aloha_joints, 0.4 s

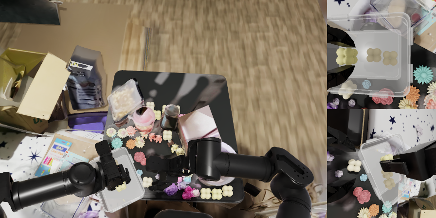R joints -76 -30 80 -121 -66 63 15, 314 100 93, -7 57 -82, 100 9 -2, 63. L joints 73 105 59 -141 169 -5 76, 292 226 73, 0 -1 -100, 47 -88 1, 44. Camera 59 42 1137, 49 2 -87, 5 -100 1
[1.276, 1.839, 1.038, -2.464, 2.945, -0.087, 1.331, 0.47, -1.332, -0.515, 1.388, -2.116, -1.154, 1.106, 0.264, 0.67]

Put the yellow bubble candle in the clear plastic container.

[1.298, 1.841, 1.015, -2.445, 2.911, -0.081, 1.312, 0.29, -1.339, -0.443, 1.370, -2.072, -1.239, 1.231, 0.159, 0.68]
